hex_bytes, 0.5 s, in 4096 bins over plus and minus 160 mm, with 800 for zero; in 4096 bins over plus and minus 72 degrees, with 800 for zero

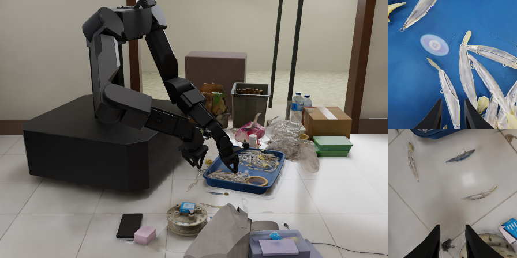R 11 710 1536, 16 95 27, 77 5 -63, 26. L 184 853 1790, 36 93 4, 23 -5 -97, 22. Camera 876, 0 34 94, 100 0 0

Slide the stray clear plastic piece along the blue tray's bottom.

800800800800800800BCF79E8078357FD7F77EFC39
